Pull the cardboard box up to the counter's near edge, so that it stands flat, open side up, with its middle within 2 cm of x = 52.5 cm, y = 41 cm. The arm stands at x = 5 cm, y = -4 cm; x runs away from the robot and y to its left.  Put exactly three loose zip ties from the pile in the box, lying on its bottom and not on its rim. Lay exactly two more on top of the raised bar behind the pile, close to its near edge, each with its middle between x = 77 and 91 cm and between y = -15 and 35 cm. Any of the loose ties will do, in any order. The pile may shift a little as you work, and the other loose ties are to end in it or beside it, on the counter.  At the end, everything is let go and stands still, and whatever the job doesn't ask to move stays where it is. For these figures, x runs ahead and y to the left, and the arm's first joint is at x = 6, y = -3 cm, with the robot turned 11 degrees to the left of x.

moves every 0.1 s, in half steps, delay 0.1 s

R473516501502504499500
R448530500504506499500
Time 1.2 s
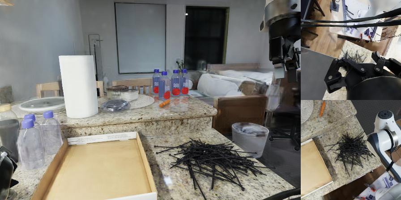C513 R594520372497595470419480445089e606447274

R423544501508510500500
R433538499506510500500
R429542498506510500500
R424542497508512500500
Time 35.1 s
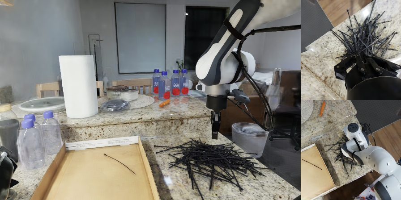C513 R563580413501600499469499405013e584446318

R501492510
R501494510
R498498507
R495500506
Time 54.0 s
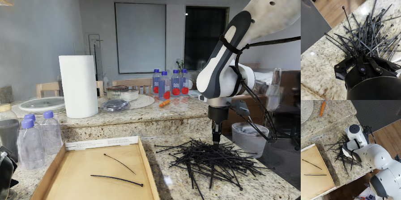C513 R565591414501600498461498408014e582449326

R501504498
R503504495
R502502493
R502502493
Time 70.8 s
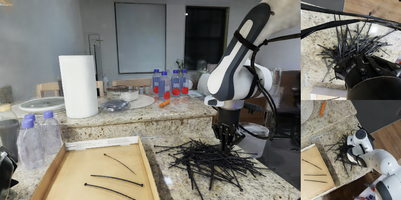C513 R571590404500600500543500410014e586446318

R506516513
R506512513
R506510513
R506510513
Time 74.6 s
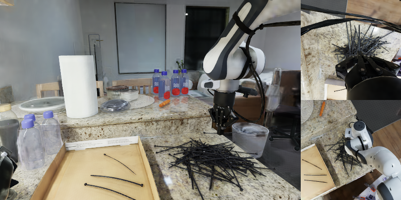C513 R568574416498600501540501409003e587445316

R465404637498514494497
R464412642496516495497
R462416644496516495497
R459416647497516497497
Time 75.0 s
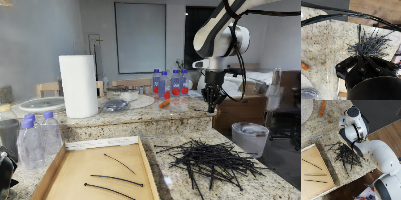C513 R563557432498600501535502406003e584447321

R470446613497512497497
R480476576497508497497
R490502545497506497497
R495510524497504497497
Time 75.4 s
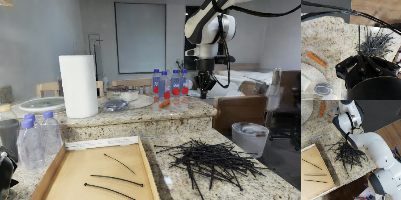C513 R559547446499600501531502405003e581451329

R496508516
R498506513
R499504511
R500504508
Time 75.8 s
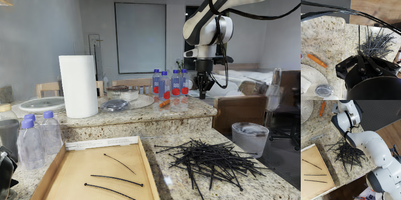C513 R559548448500600500529500404003e580452332

R501502504
hold
hold
hold
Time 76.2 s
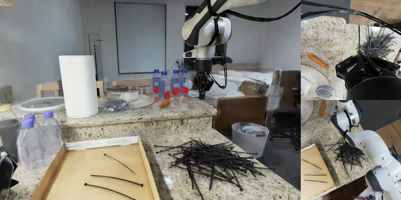C513 R559548449500600500529500404003e580453333

hold
R495510524508504498497
R486520554517510495497
R481524566521510492497
R478534581524510489497
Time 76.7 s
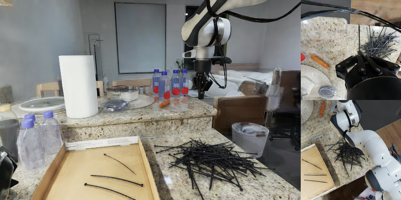C513 R558549452500600503526503403003e579454334

R476538590527510486497
R479534587525510486497
R482540589523510487497
R485542585522508490497
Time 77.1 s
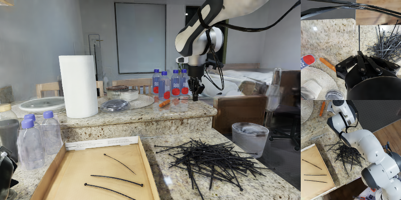C513 R554554462506599514521512403003e576457339

R486540581520506490497
R493530562514504492497
R494530552510502493497
R496526543507500496497
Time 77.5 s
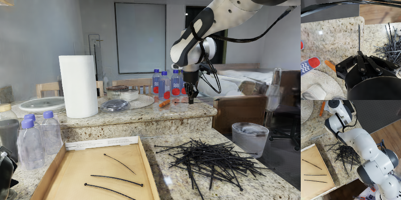C513 R552560471510598520517518403003e572462345

R497526538507498496497
R498524536507498496497
R499522532506498498497
R500520529
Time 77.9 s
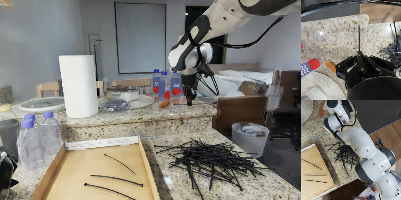C513 R551563474511597521518519403003e571466348

R500518527
R500518527
R500518527
R500514523
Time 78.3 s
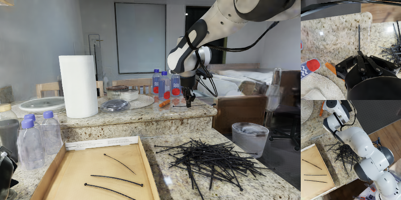C513 R550566476511597521518519403003e570468350

R502510520
R503506516
R502504514
R503502512
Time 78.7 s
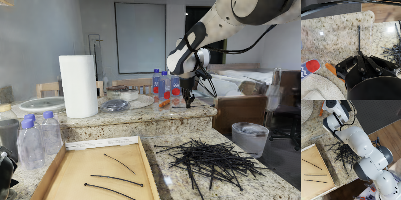C513 R550567477511597521518519403003e569469351

R503502512
R503504510
R502504506
hold
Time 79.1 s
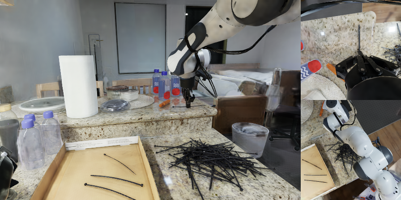C513 R550567479511597523518520404003e569470352

hold
hold
hold
hold
R498498499500500500514
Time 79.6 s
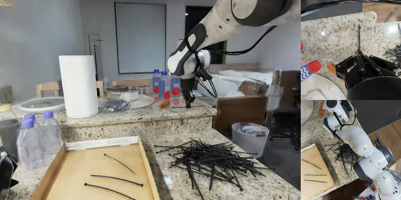C513 R551567479511597523518521404003e569470352

R498498499500500500511
R502468479500504500510
R507436458498508501500
R508438433496524501500
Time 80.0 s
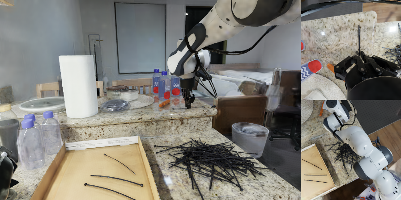C513 R550566479511597523518521404015e570469351

R511452409492538502500
R515474392488546503500
R517492387488550501500
R522504388488552501500
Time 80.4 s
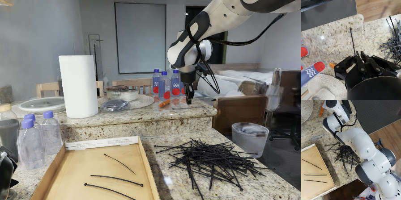C513 R550560472511597520501520402014e571464346

R522508388490554503500
R522514390490554503500
R522516390491554505500
R523520391491556505500
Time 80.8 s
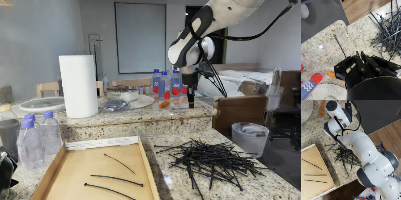C513 R551562460513598513475515404014e571460341

R521524394492556507500
R518528395492556509500
R514532398493556510500
R511532401493556512500
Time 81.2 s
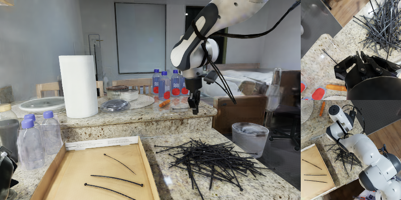C513 R553567449513599506450512414014e572457337

R510534404496554514500
R508534406498554513500
R508534406500556515500
R507530408499552513500
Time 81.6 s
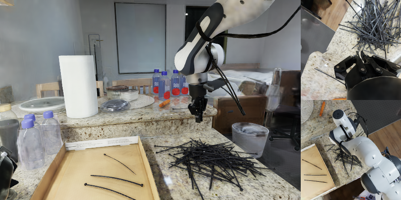C513 R555573438509600501429507430014e574454333

R507524415501548512500
R506518426501540510500
R502508443501528510500
R502506449500524508500
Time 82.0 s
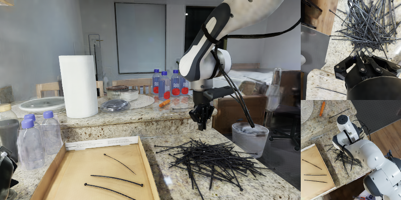C513 R556578429506600500415505447014e576452329

R502504456500522508500
R500504458500520508500
R501504460500518508500
R502502462500518506500
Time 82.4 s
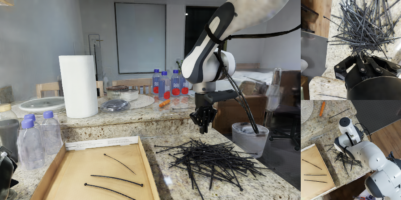C513 R556580425503600500411503455014e577451327

R502502462500518506500
R502502462502518506500
R501500466502514506500
R500498473499510504500
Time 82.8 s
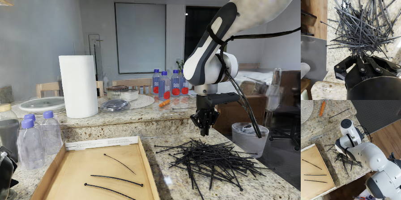C513 R556581423502600500408502461014e578450326

R500494477499506504500
R499492482499506504500
R499492482499504504500
R499494482499504504500
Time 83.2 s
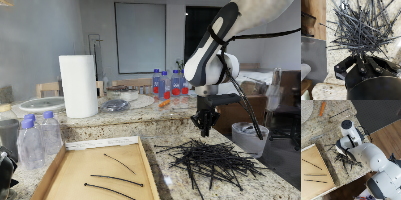C513 R556582422502600500407502463014e578450326

R499494484
R501494487
R500496494
hold
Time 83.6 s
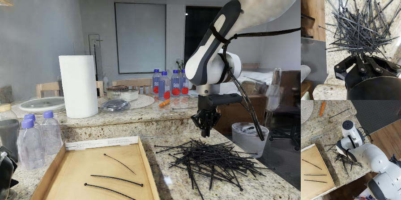C513 R556581420500600500406500465014e579449324

hold
R499502502
R499504502
R499504504
R501504504
R501504504
R501504502
R501504502
R501504502
R501504502
hold
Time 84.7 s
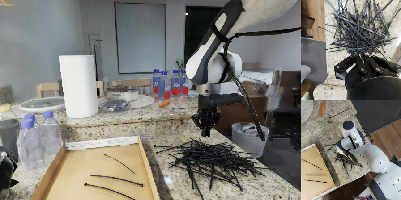C513 R556581419500600500406500465014e579449323

hold
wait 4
R508508479
R516516460
R522524446
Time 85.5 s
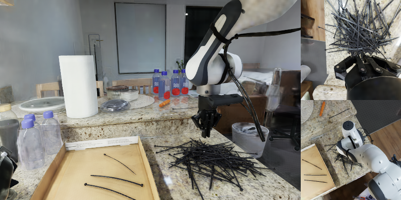C513 R556582419500600500406500465014e579449324

R520518448
R518516455
R515514465
R513514471
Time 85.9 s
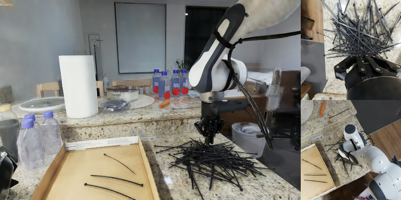C513 R558587414500600499406500465014e579449323

R511514474
R510512476
R508512479
R507512481
